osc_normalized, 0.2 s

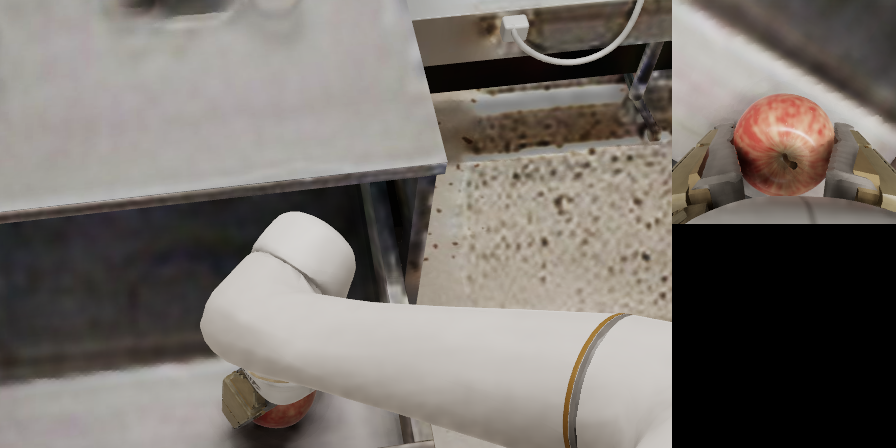R 527 -36 -194, 16 10 -98, 51 -86 0, 83. Camera 155 -57 687, 53 -6 -84, -12 -99 0

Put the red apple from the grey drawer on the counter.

[-0.010, 0.005, 0.082, 0.000, 0.000, 0.000, 0.49]
